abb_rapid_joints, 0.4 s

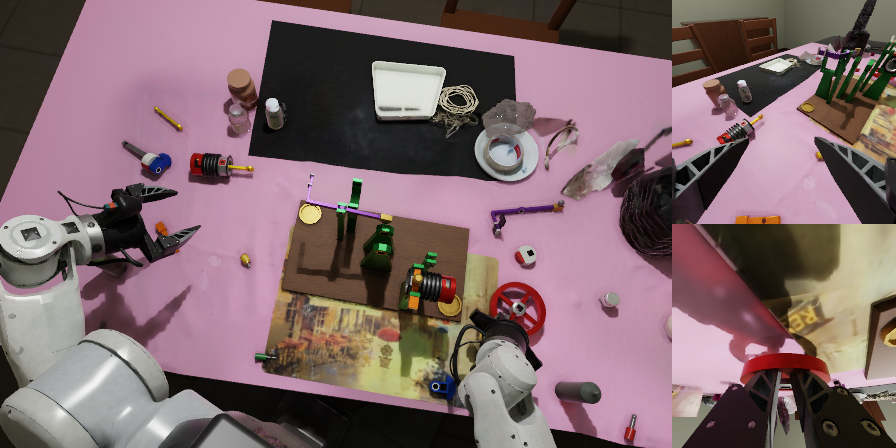R joints -82 -39 53 -113 -95 -25 58, 436 -242 37, 62 -11 -78, 18 98 0, 9. L joints 122 -79 -152 -123 1 29 -81, 253 396 164, 75 -32 -58, -40 -92 -1, 80. Camera 152 -5 960, 28 17 -95, 53 -85 0
T_ROB_R: MoveAbsJ [-82.2,-39.0,52.6,-113.5,-94.5,-25.0,58.2], vmax, fine, tool0;
T_ROB_R: g_MoveTo 9.0;
T_ROB_L: MoveAbsJ [122.3,-79.2,-152.0,-122.7,1.5,29.0,-81.0], vmax, fine, tool0;
T_ROB_L: g_MoveTo 79.6;

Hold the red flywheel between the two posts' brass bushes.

T_ROB_R: MoveAbsJ [-81.8,-38.6,53.2,-114.2,-94.0,-25.1,58.6], vmax, fine, tool0;
T_ROB_R: g_MoveTo 0.0;
